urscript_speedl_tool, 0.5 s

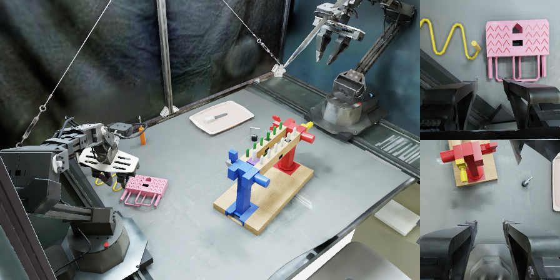R 341 447 991, -36 89 -29, -62 1 78, 28. L -253 680 705, 6 96 28, 97 1 -25, 32. Camera 755, 0 60 80, 100 0 0

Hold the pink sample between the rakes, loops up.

speedl(in_tool([0.000, -0.001, 0.000, 0.00, 0.00, 0.00]), a=5) # right
rq_move(143) # right
speedl(in_tool([-0.010, -0.002, 0.019, 0.01, 0.01, -0.04]), a=5) # left
rq_move(125) # left
